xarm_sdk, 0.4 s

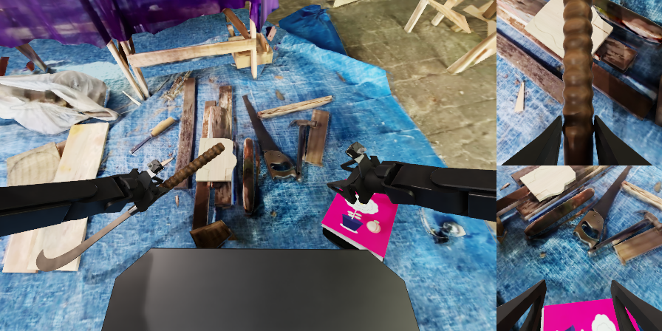R 487 -214 246, 47 50 -73, 76 -64 6, 68. L 489 280 168, 48 -39 -79, -75 -64 -15, 33. Base. Camera 217 23 769, 50 0 -87, 1 -100 0
right.set_servo_cartesian([487.1, -214.1, 245.7, 175.7, -43.0, 52.9])
right.set_gripper_position(578)
left.set_servo_cartesian([488.8, 280.3, 167.9, -169.5, -36.8, -56.0])
left.set_gripper_position(279)
base.move(0.0, 0.0, 0.0)

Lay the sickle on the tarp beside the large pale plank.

right.set_servo_cartesian([485.8, -234.0, 245.7, 177.9, -41.0, 43.9])
right.set_gripper_position(586)
left.set_servo_cartesian([487.5, 323.4, 150.2, -173.0, -37.4, -43.6])
left.set_gripper_position(0)
